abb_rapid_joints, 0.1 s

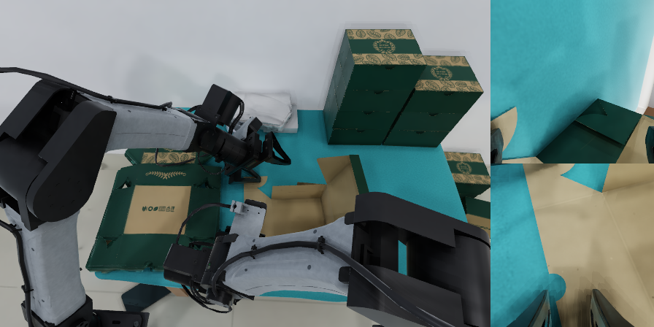R joints 77 122 72 -38 45 88, 199 26 16, 70 -13 -70, -19 -98 -1, 29. L joints -30 119 71 -11 42 -42, 340 -17 52, -1 -77 -63, 0 -63 77, 98. Camera -22 6 623, 55 5 -83, 5 -100 -3
T_ROB_R: MoveAbsJ [77.3,121.9,72.2,-37.9,45.5,87.7], vmax, fine, tool0;
T_ROB_R: g_MoveTo 29.5;
T_ROB_L: MoveAbsJ [-29.9,118.6,70.8,-11.1,42.3,-42.2], vmax, fine, tool0;
T_ROB_L: g_MoveTo 97.6;

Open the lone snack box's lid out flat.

T_ROB_R: MoveAbsJ [79.8,113.3,63.5,-29.6,43.9,78.5], vmax, fine, tool0;
T_ROB_R: g_MoveTo 29.1;
T_ROB_L: MoveAbsJ [-30.0,119.4,70.8,-11.3,42.0,-42.0], vmax, fine, tool0;
T_ROB_L: g_MoveTo 98.2;
